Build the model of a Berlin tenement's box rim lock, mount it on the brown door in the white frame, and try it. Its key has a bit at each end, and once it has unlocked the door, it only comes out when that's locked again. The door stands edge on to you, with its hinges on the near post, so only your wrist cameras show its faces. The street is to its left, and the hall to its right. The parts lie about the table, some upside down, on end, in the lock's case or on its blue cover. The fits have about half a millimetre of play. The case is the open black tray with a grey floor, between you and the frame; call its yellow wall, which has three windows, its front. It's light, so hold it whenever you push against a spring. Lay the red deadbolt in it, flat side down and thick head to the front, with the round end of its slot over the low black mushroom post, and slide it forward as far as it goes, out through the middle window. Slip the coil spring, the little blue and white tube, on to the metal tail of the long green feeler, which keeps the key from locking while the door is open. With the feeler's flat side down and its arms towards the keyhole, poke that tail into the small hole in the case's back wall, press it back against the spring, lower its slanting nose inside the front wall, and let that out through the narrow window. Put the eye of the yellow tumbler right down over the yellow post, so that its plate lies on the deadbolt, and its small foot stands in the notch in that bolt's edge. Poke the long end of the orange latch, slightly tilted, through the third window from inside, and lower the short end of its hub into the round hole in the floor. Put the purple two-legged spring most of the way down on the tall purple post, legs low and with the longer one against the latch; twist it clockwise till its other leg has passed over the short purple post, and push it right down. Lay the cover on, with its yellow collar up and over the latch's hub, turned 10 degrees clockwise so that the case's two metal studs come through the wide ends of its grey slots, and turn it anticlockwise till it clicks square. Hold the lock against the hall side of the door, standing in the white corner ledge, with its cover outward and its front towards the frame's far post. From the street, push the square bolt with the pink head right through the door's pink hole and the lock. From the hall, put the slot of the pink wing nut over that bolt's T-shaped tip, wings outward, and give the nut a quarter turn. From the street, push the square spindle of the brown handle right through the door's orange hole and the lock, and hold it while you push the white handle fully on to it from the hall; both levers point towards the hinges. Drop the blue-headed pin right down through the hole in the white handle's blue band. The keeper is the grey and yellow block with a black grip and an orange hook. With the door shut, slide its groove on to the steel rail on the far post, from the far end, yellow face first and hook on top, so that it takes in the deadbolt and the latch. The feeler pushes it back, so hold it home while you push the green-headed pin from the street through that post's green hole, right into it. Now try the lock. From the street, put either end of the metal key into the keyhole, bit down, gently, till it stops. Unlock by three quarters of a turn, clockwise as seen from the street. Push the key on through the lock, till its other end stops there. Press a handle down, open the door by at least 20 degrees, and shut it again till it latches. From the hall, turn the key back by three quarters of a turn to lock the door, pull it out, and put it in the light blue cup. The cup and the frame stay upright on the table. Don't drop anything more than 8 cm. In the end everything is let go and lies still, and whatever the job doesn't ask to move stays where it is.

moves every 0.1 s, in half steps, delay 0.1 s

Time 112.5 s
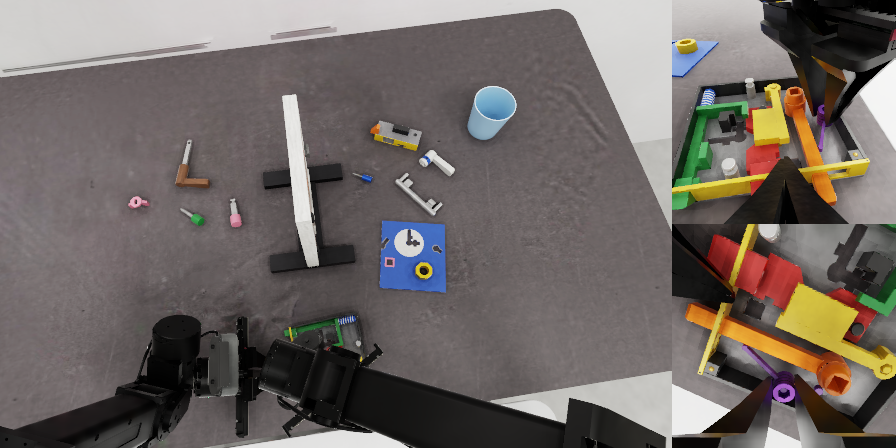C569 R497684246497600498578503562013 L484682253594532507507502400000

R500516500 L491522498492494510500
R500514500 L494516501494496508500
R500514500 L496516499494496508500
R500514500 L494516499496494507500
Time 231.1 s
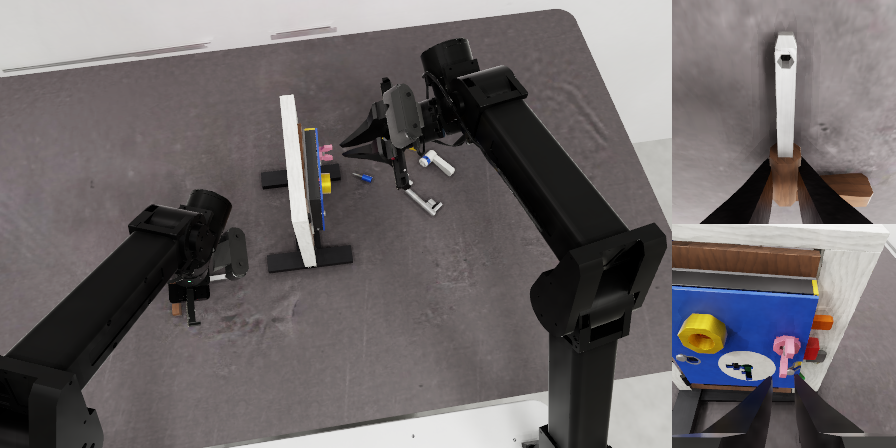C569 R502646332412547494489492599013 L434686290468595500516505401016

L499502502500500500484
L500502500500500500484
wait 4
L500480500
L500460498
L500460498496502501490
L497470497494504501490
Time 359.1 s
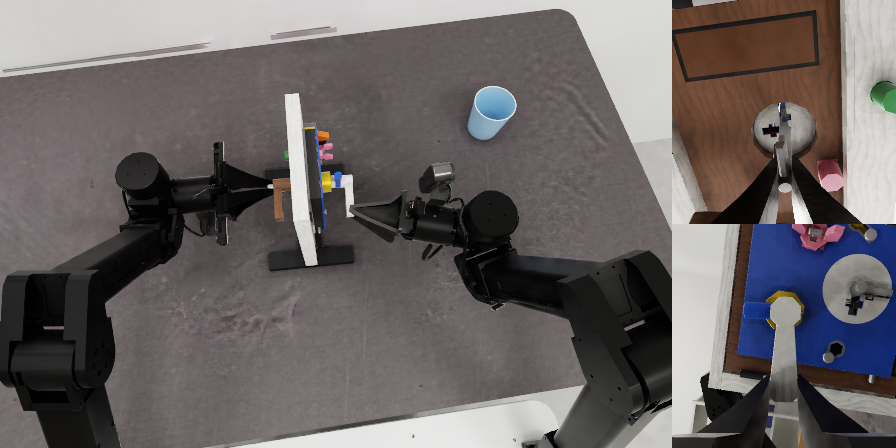C569 R504645308402493517496599516016 L475657323600501510491487599009

L501510504591500509491
L503508503616500511491
L501506504622500511491
L501504504623498513491
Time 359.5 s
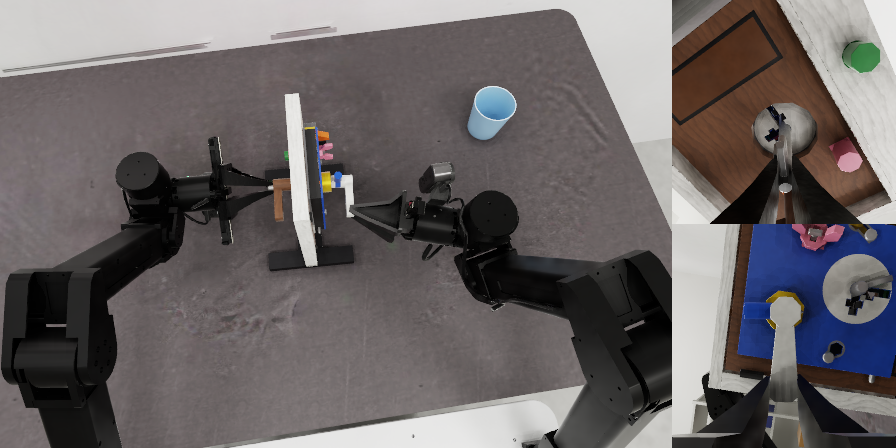C569 R504645308402493517496599516016 L475657323600500509493438578009

L501504504625498513491
L501504504624498511491
L501502504626498510491
L501500504629498512491
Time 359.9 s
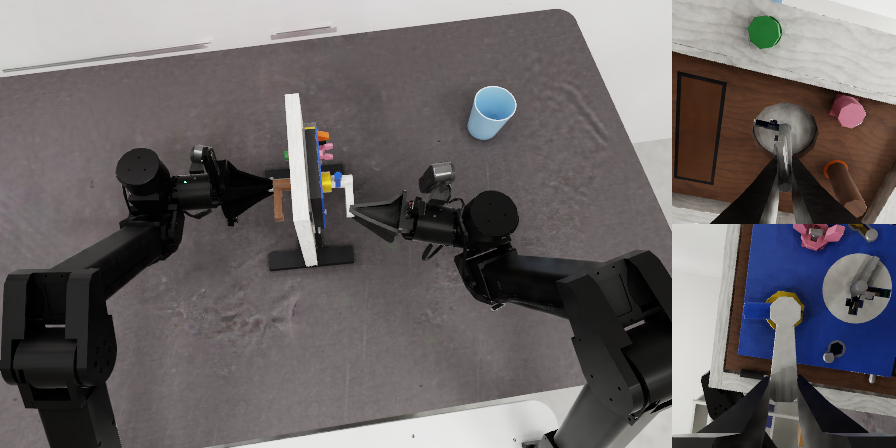C569 R504645308402493517496599516016 L475657323600500509499401513009

L500498502629496512491
L502498501626496510491
L502498501628498510491
L502496500629498512491
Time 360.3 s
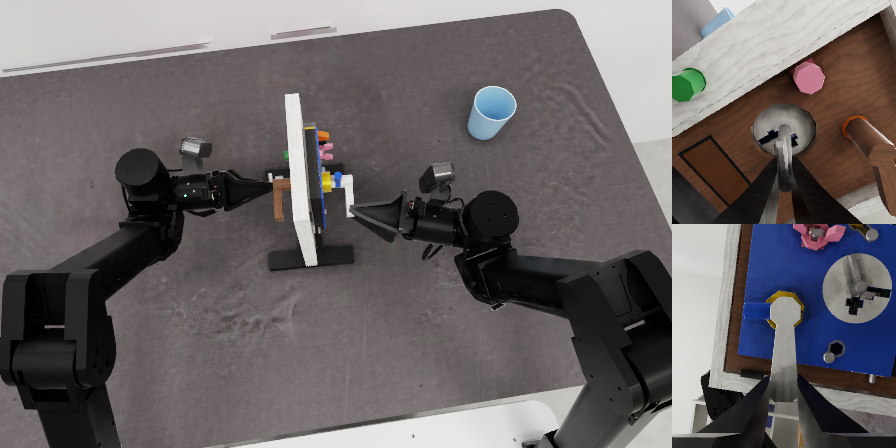C569 R504645308402493517496599516016 L475657323600499509505420440009

L501498498630498511491
L501498498629498512491
L501498498629498512491
L501498496627498512491
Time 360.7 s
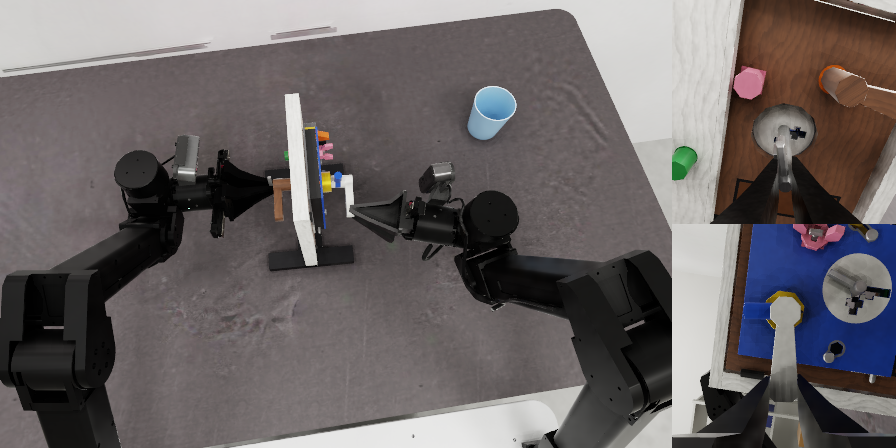C569 R504645308402493517496599516016 L475656323600498509509488401009

L501498496625498513491
L501500496625500513491
L501502496624500511491
L503504495624500511491
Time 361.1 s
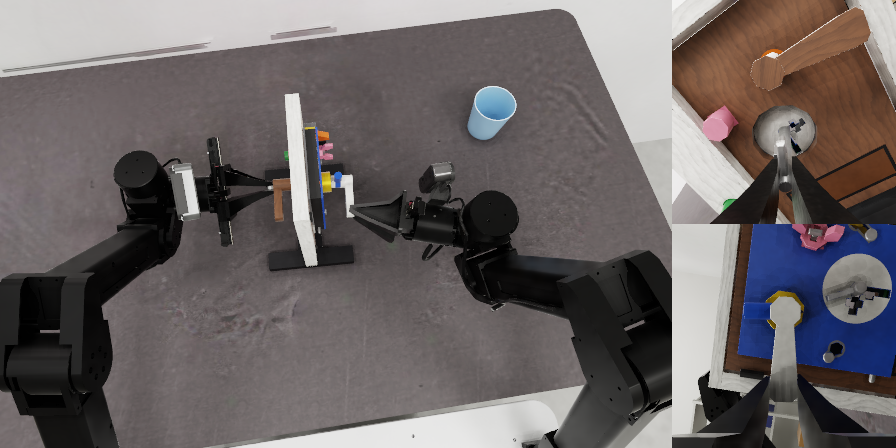C569 R504645308402493517496599516016 L475656322600498509508562422009

L503504497625500513491
L501506498623500513491
L502506500622500511491
L502506500586500508491
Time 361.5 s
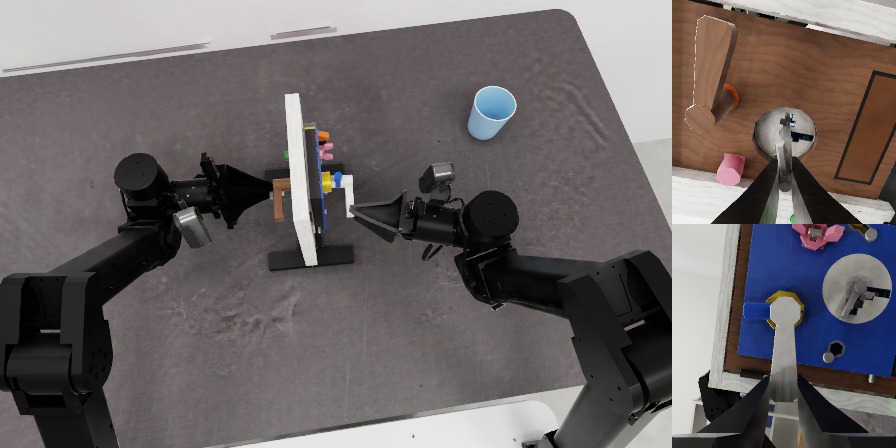C569 R504645308402493517496599516016 L475657321600499508502598481009

L502504500555500505491
L502502500513500501491
L502502500489500499491
L502502500485500499491
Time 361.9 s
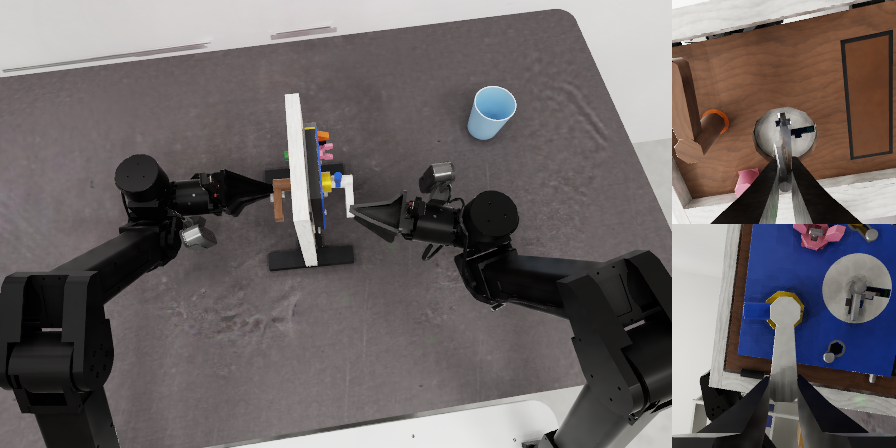C569 R504645308402493517496599516016 L475657321600499507499598519009

L500502500490500500491
L502502500494500499491
hold
hold
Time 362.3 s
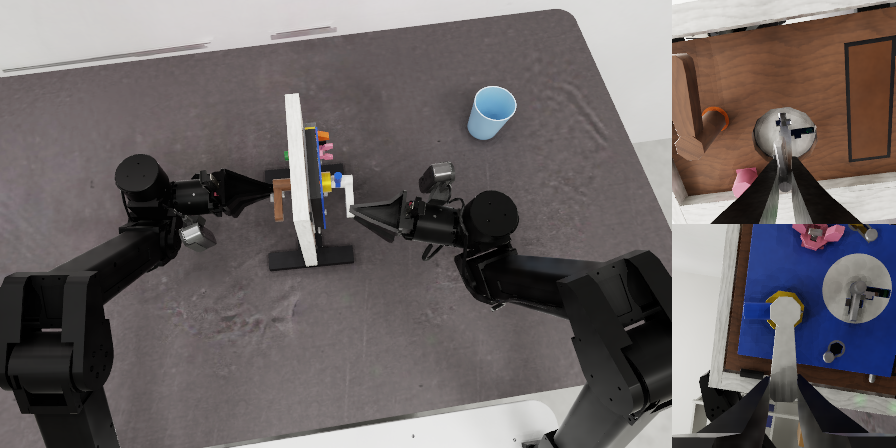C569 R504645308402493517496599516016 L475657321600499507499599516009

hold
hold
L506502501
L513502501
L515502501
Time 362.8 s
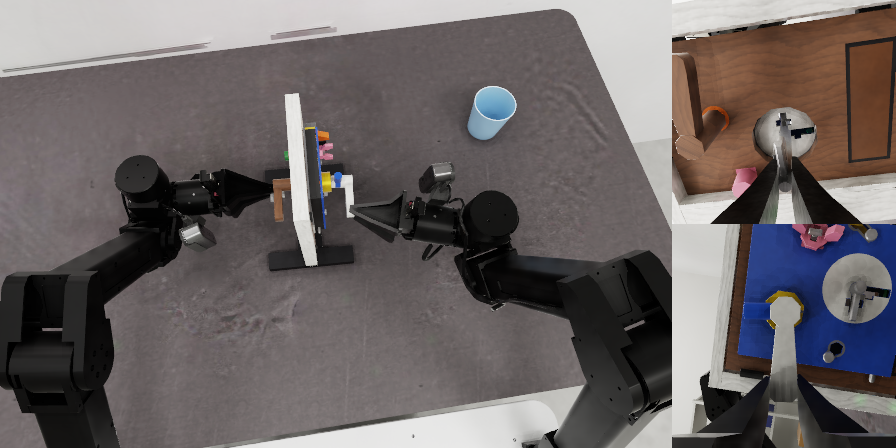C569 R504645308402493517496599516016 L476657321600499508500599515009

L519502502
L519502502
L517502502
L516502500500500500491
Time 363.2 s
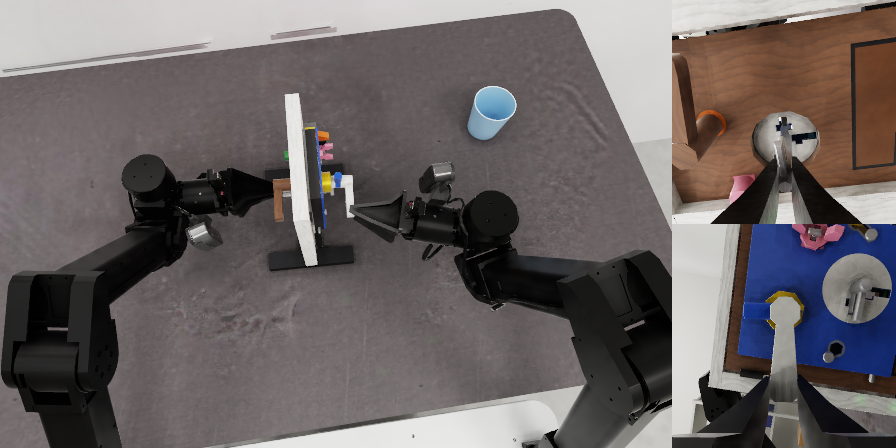C569 R504645308402493517496599516016 L478657322600499508500599515009

L517502502
L516502500
L518502500502500501491
L519502502
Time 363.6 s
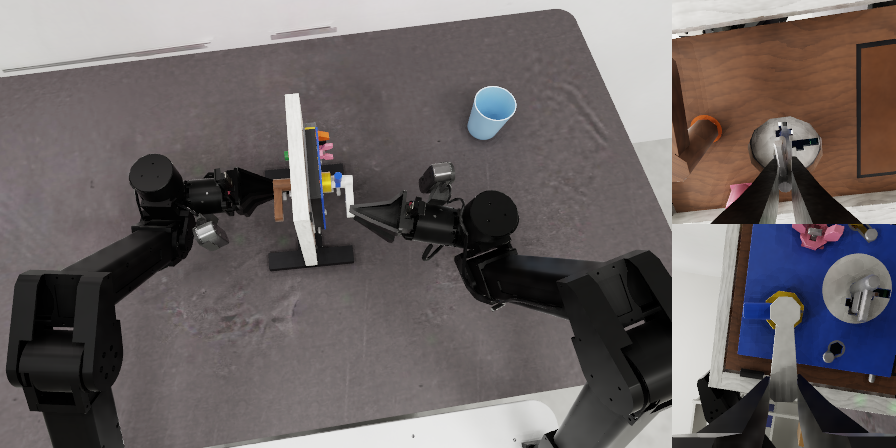C569 R504645308402493517496599516016 L481657322600499508499599515009

L518504500
L518502500
L518502500
L518504500
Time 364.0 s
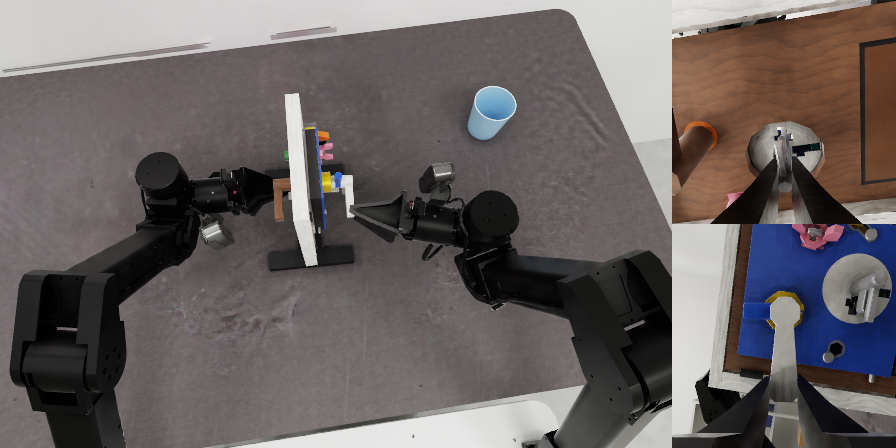C569 R504645308402494517496599516016 L483657322600500508499599516009

L518502500502502500491
L518502500
L518502500
L512502499
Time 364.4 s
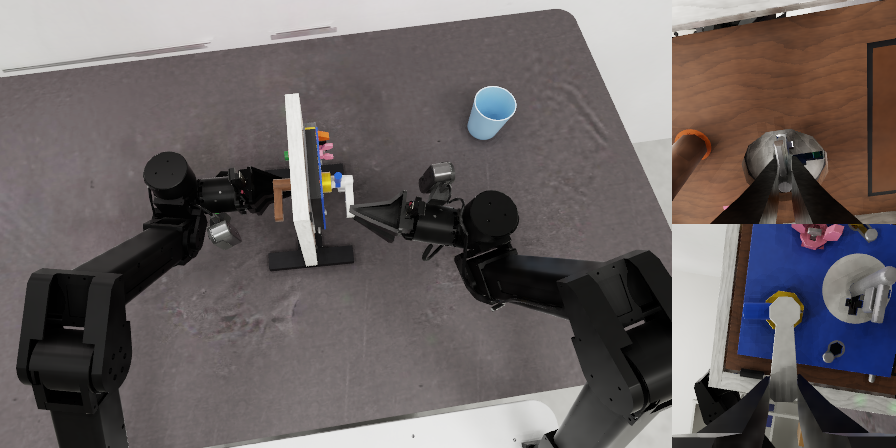C569 R504645308402494517496599516016 L486657322600500508499599517009

L508502500
L504502499
L504502499
L504502499
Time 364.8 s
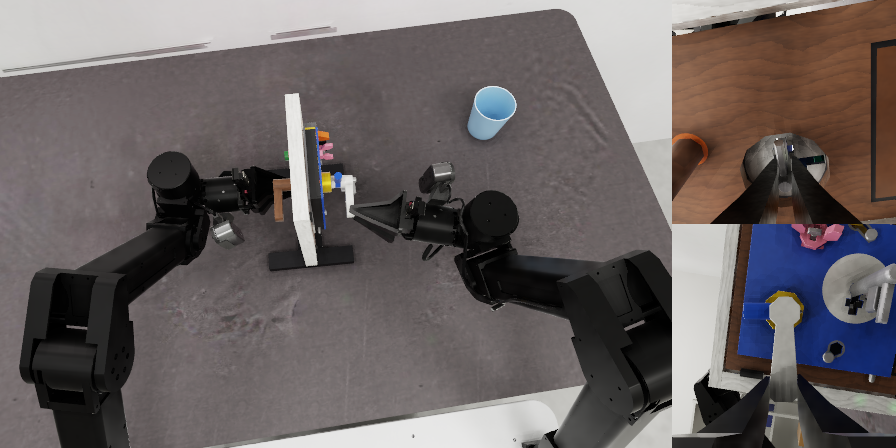C569 R504645308402494517496599516016 L487657323600500508499599517009

L504502499
L502502500
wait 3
L500502498500500500514
L500502498500500500508
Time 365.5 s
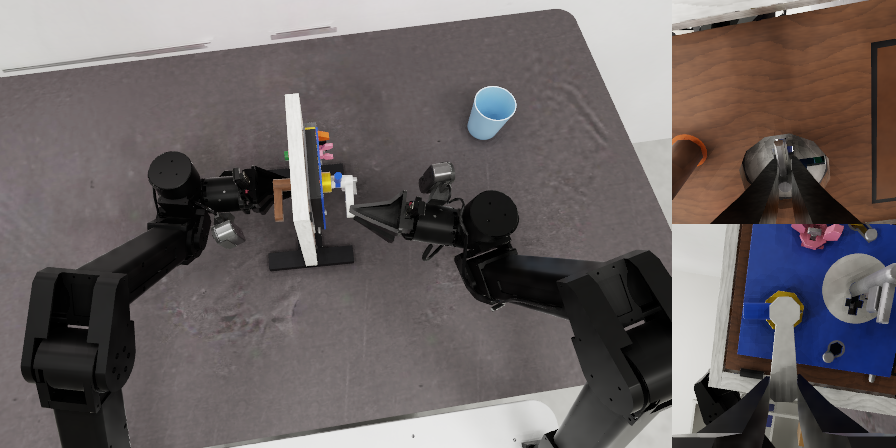C569 R504645308402494517496599516016 L487657323600500508499599517009

L494502501500500500505
L484502504
L481502505
L484504504
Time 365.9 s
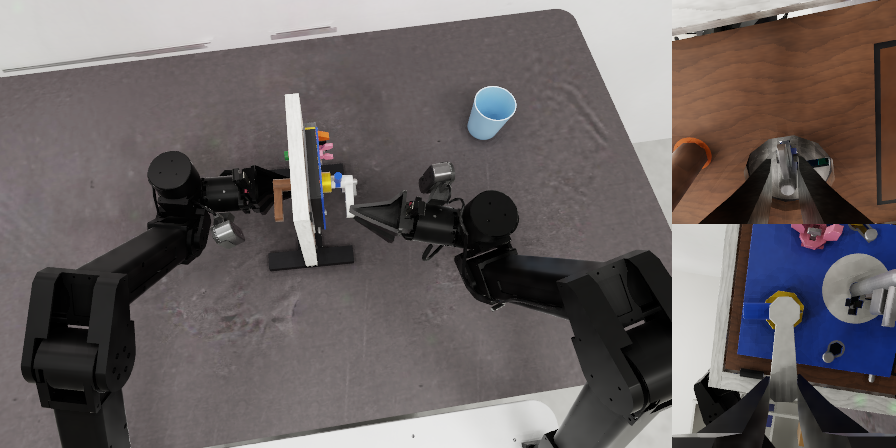C569 R504645308402494517496599516016 L487657322600499506499598519017

L485504506
L483504506
L479506505
L484506504
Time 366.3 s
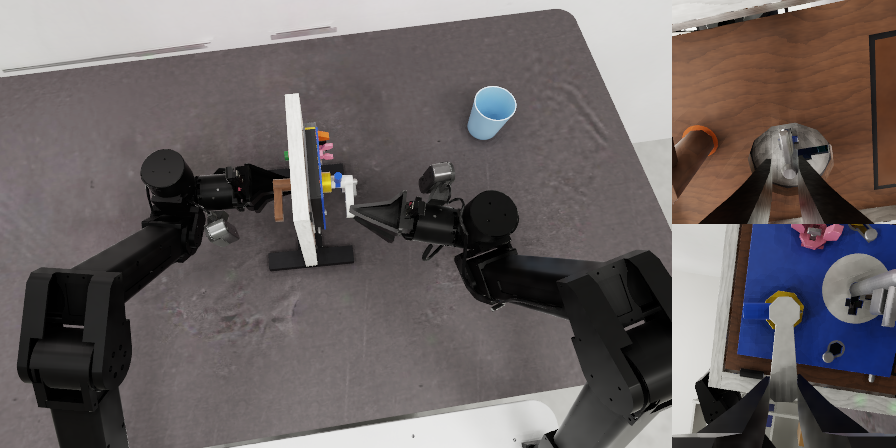C569 R504645308402494517496599516016 L484656323600499507500598519017

L490506502498498500483
L495506503498498500483
L497506503498498500495
L495506503
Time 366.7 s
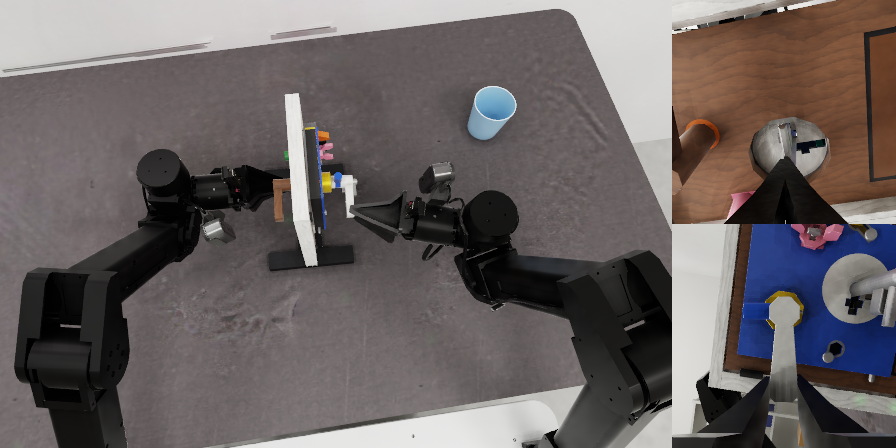C569 R504645308402494517496599516016 L483656323600499507499598519000

L495506503
L496506501
L504504501
L511502501
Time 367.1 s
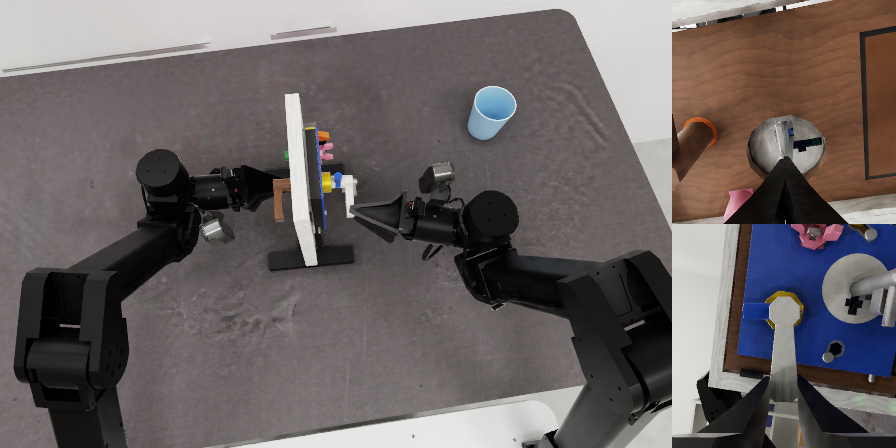C569 R504645308402494517496599516016 L483657323600499507499598518000

L511500501
L513500503
L516500504
L511500503
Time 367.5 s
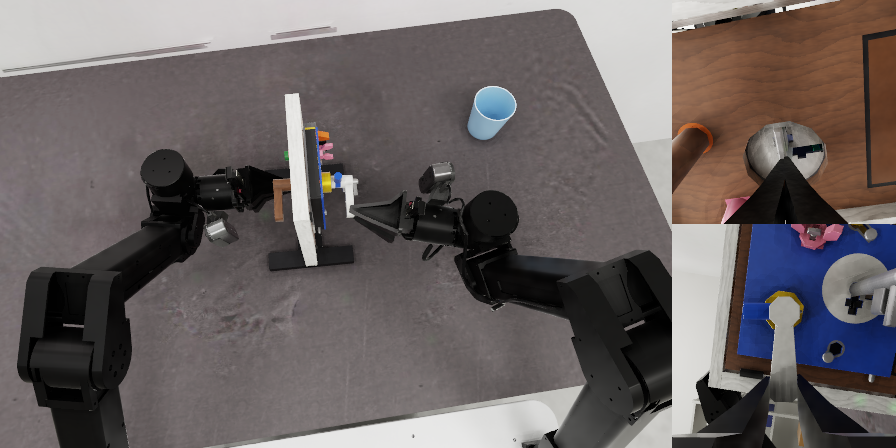C569 R504645308402494517496599516016 L485657323600500507499598518000

L513500503
L515500502
L511500503
L507500502
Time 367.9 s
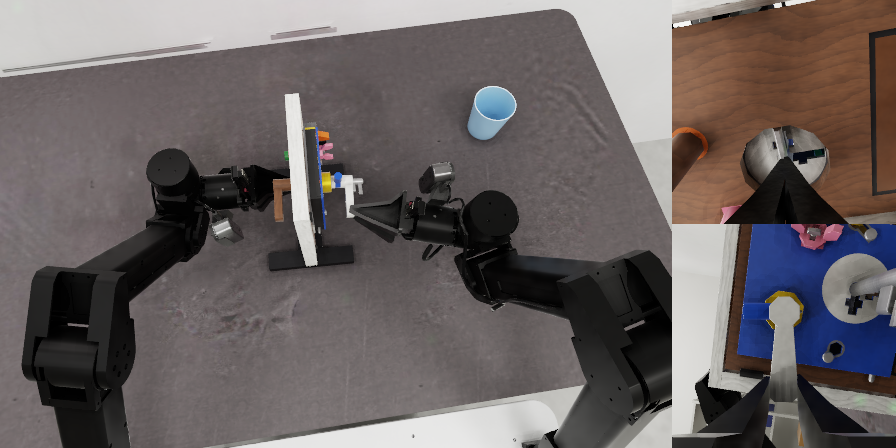C569 R504645308402494517496599516016 L486657323600500507499598518000

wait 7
L485500499
L468502497
L453502495
L445498495
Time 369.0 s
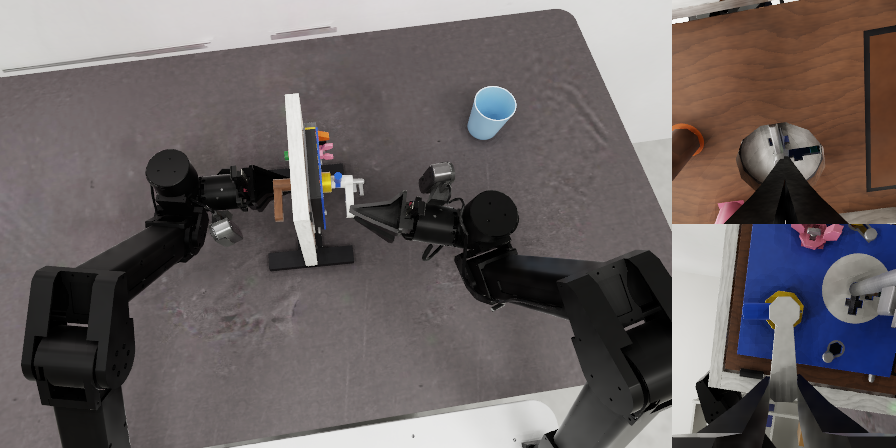C569 R504645308402494517496599516016 L485658324600500509499599517000

L463494501479504499514
L482492509458506496506
L492494518428504493513
L491498523411504491509
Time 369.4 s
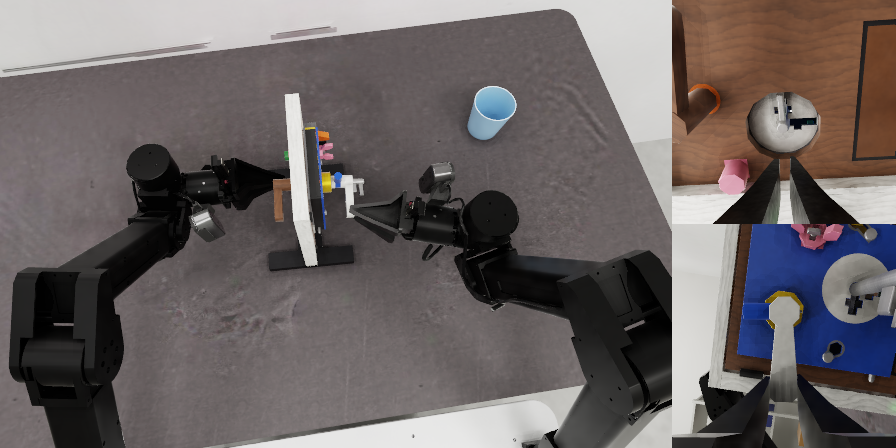C569 R504645308402494517496599516016 L479657326600500509500600502008

L490502525399504490525
L487502524394504489518
L485500524392502489524
L485500524394502489516
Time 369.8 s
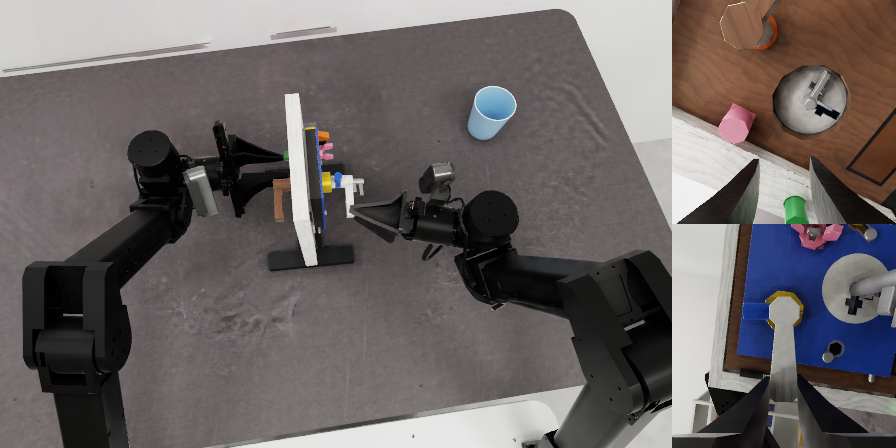C569 R504645308402494517496599516016 L478657332600499509506588452032

L487500524395504491518
L487502522395504491511
L487502515407504490506
L486504512420502491500
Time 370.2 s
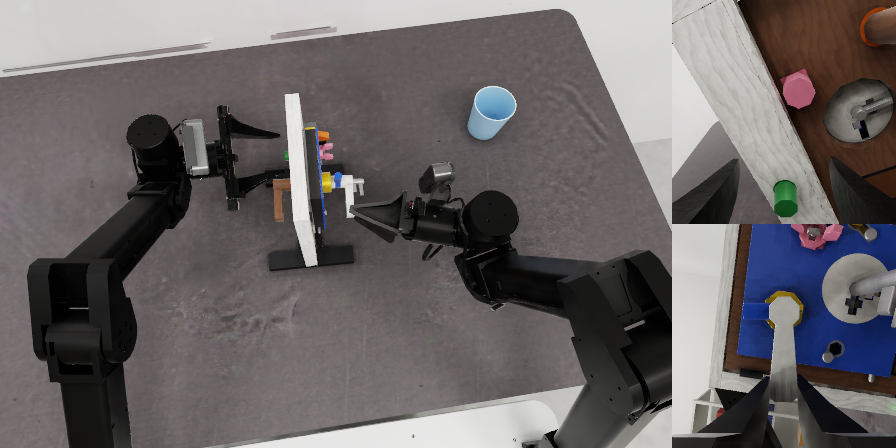C569 R504645308402494517496599516016 L477656338599498510510534407057

L502502508445502495500
L518496506467504498500
L515500502485504498500
L506504499494502499500
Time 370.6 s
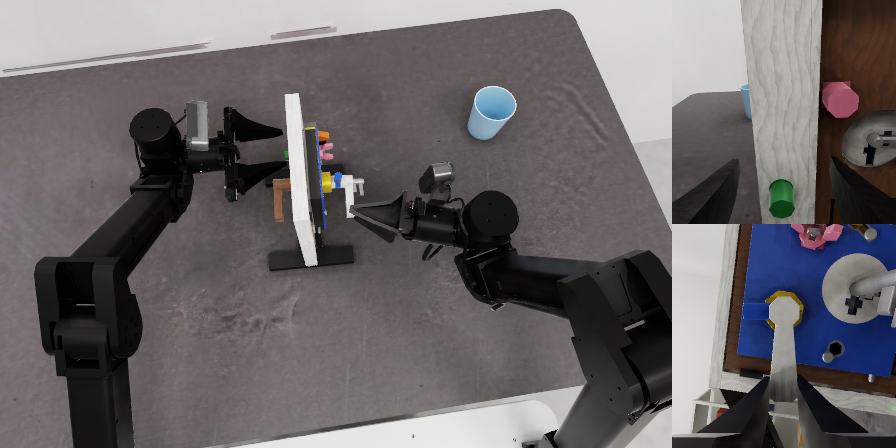C569 R504645308402494517496599516016 L479656340600498510510503401057

L493502498
L491498498
L491492498
L491490498
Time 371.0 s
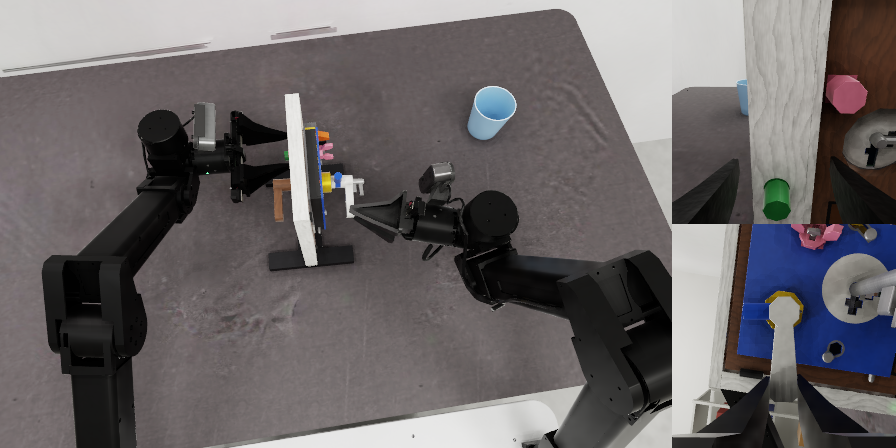C569 R504645308402494517496599516016 L480658340600499510510499400057

L493492498
L498494499
L501496496
L501498498
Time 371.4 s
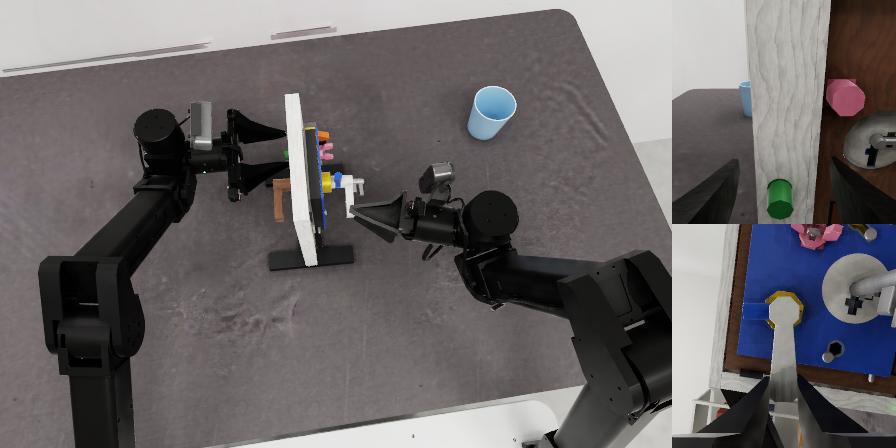C569 R504645308402494517496599516016 L479657340599499510510500401057

hold
hold
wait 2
L511500501
L519500502
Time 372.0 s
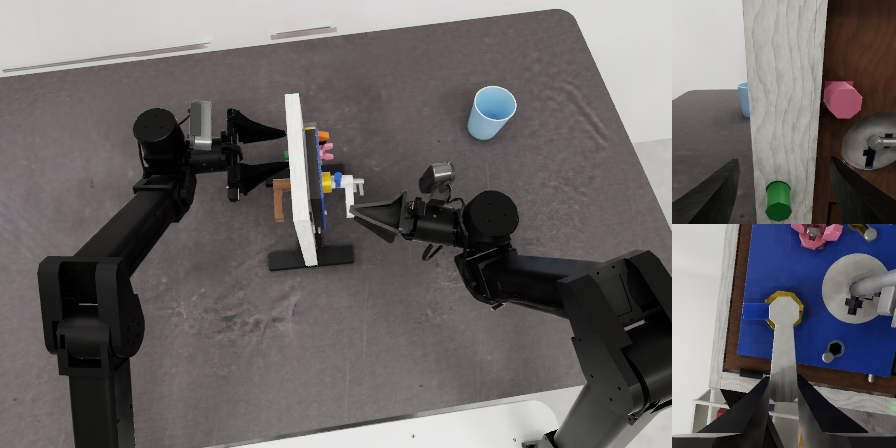C569 R504645308402494517496599516016 L479657340600499510510501400057

L521500503
L517504504
L514504505
L510506506
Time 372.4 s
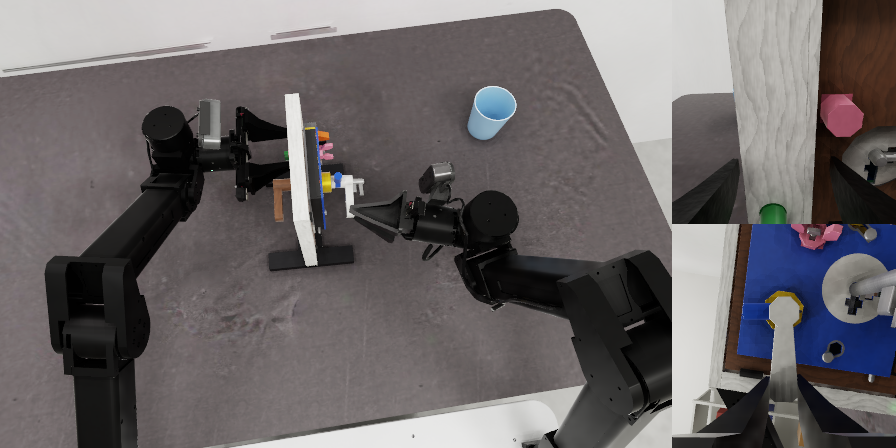C569 R504645308402494517496599516016 L483655340600499508508502400057

L508508506
L503508505
L499510504496498499460
L499510504496498499460
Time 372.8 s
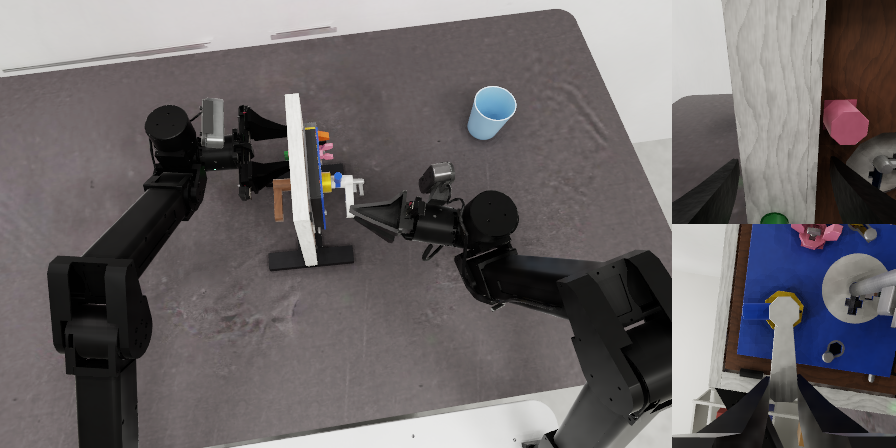C569 R504645308402494517496599516016 L484655340600498509509503400050

L500510500498500499460
L500512498496500499460
L500510498496500499460
L500510498496500499460
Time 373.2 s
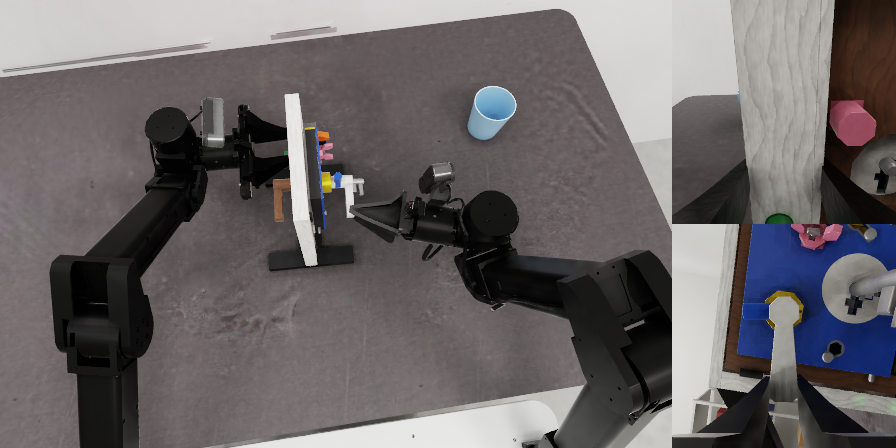C569 R504645308402494517496599516016 L484655341599498510510503401042

L500508498
L500508500
L500508500
L500508500
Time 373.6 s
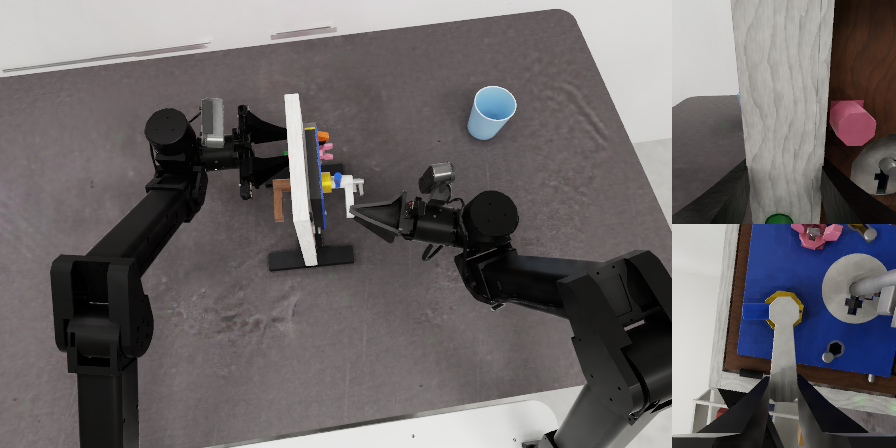C569 R504645308402494517496599516016 L484655341599497510510502401042

L500508500
L500506500
L500506500
L500506500
R500504500511500501490 L500506500
R500508502519500502490 L500506500
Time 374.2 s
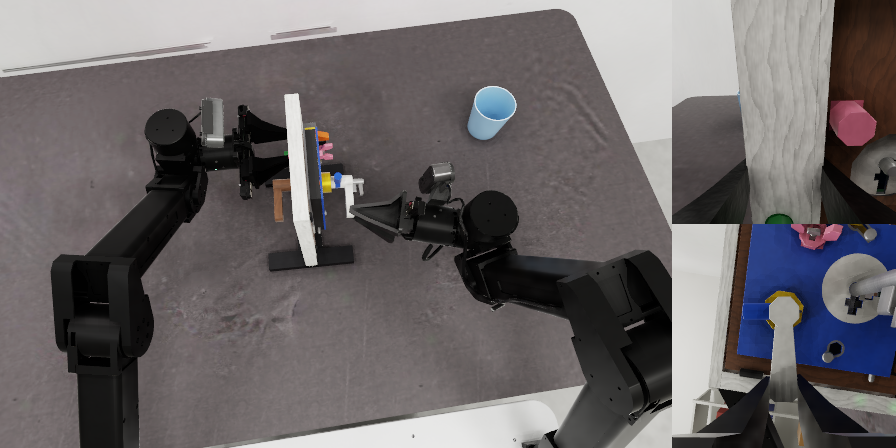C569 R504645308402493517496599517016 L484655341599497510510502401042

R500510502525500502490 L500506500
R500510502525500502490 L500506500
R501506498517508502490 L500506500
R502502493506516501490 L500506500
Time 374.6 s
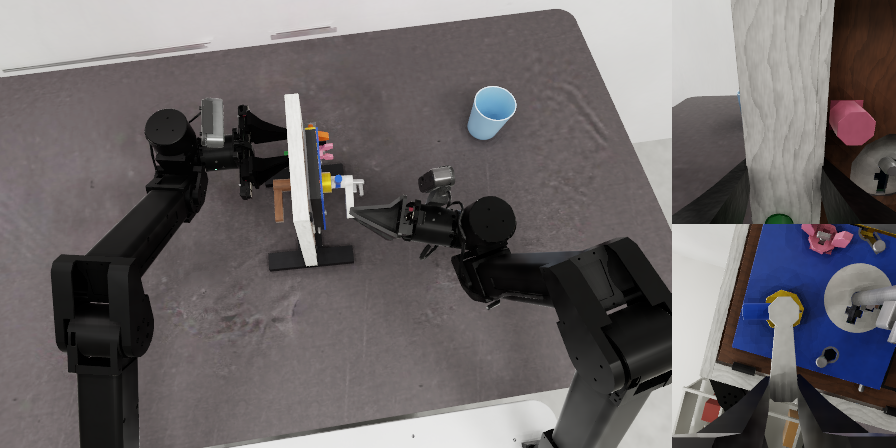C569 R504647308402490516495595530016 L484655341599497510510502401042

R504502491502524500490 L500506500
R503500489500526500490 L500506500
R502500493500520500490 L500506500
R502500493500522500490 L500506500
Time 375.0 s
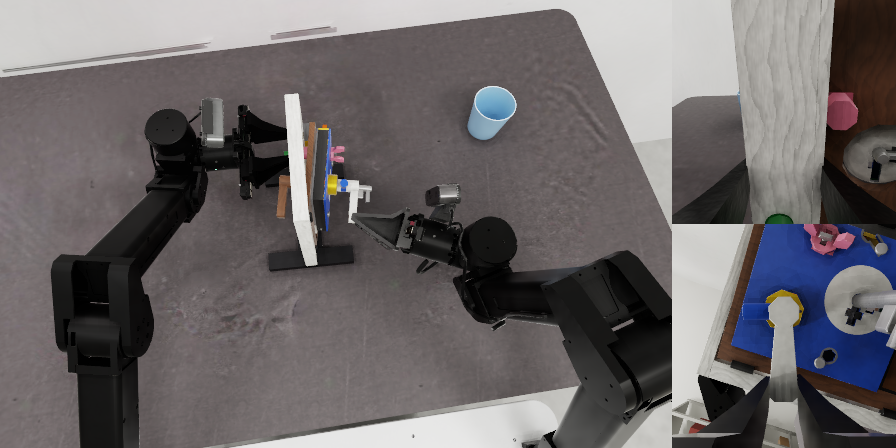C569 R505647306405489529499595532016 L484655341599497510510502401042

R502500491500526500490 L500506500
R502500491500520500490 L500506500
R502500493500522500490 L500506500
R502500491500526500490 L500506500
